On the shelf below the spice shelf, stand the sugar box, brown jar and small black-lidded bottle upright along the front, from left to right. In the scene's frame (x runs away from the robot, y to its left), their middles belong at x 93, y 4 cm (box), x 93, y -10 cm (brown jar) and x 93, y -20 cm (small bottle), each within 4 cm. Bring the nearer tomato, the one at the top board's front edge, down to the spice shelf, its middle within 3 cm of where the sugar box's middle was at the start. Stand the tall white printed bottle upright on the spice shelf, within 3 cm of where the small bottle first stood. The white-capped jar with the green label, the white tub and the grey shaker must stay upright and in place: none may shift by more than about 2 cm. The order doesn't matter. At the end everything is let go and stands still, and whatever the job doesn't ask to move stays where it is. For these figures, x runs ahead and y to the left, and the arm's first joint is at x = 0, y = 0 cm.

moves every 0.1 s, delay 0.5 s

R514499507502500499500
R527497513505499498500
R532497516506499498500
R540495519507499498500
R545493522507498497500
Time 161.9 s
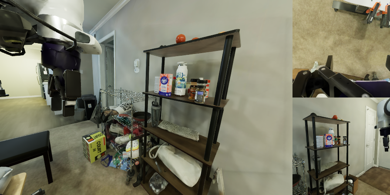C511 R448528309499599485417508555088e356462243

R549492525508498497500
R540492521507498498500
R540492522508498498495
R542492524509498498495
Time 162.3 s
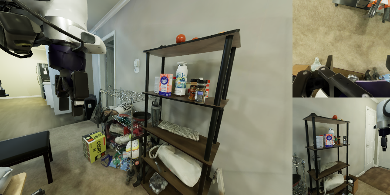C511 R454528312502599489417508556088e359460245

R546491526510497497495
R538492522508497498500
R539493522508497498500
R541492524509497497500
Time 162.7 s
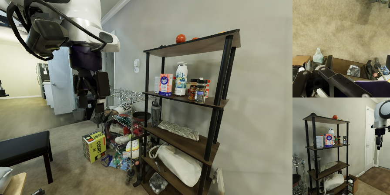C511 R465528317506600496418507556087e365457249

R546491527511497496500
R539492522509497497500
R540493522509497496500
R543492524510497496500
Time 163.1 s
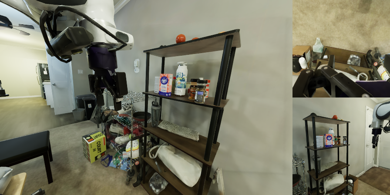C511 R476526323509600504417505556082e371455253

R547491526511497495500
R539493521509498496500
R541493521509498496500
R543492524510497495500
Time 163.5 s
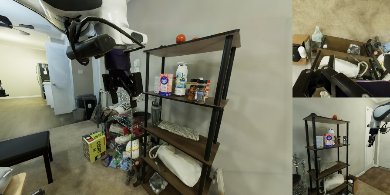C511 R487525328512598512417503555082e376453257

R547491526511497494500
R550491526512497493500
R552491526512497493500
R543493521509497494500
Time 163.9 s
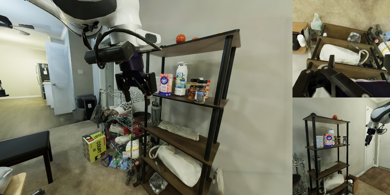C511 R497524334516596522416502555082e382452261

R542493520509497494495
R542492522510497493495
R544491522511497493500
R544491521510497492500
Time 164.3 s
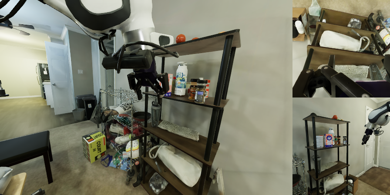C511 R509523341521592533416499554082e388452265

R543492520510497492500
R542492520509497492500
R540492519509498492500
R539492518509498492500
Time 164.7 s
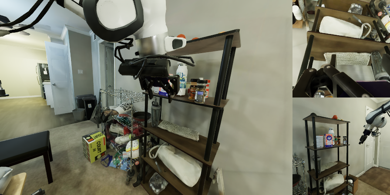C511 R519522346524587543415498552077e395452270

R538492517509498492500
R537492517508498493500
R537492516508498492500
R538491515508498492500
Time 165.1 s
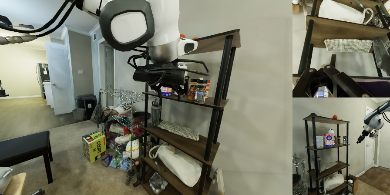C511 R529521351528581552414497551077e400453276

R538492514508498492500
R539492513508499492500
R539493513509499492500
R538493514509498492500
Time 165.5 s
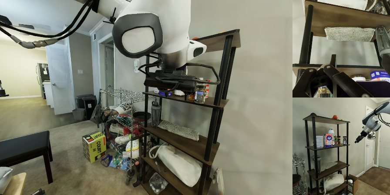C511 R537520356531574560413496549077e405455281

R537493515509498492500
R536492516509498492500
R534492516509497492500
R533491516509497492500
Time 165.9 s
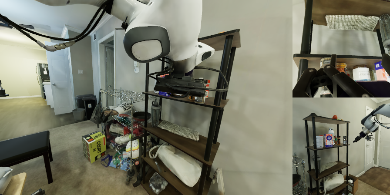C511 R545519360534566567412496548077e410458286

R532491515509497493500
R531491514509497493500
R530491514509497493500
R530492514508497493500
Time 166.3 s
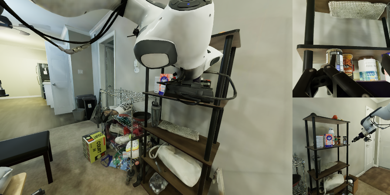C511 R553518364538558572412497548077e416461290

R529492514508497493500
R527492514508497493500
R522492511506497494500
R519493510505498495500
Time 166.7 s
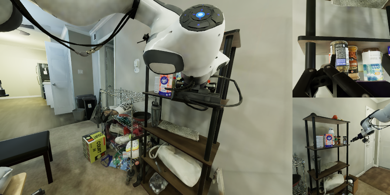C511 R560518367539549578412497547077e421464293

R517492509504498495500
R516491509504498495500
R514492508504498495500
R513492508503498496500
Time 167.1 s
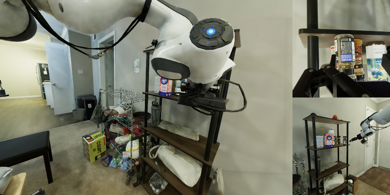C511 R566517370540542581411497545077e426468295

R513493509503498496500
R513493510503498496500
R511493508503499497500
R509494505502499497500
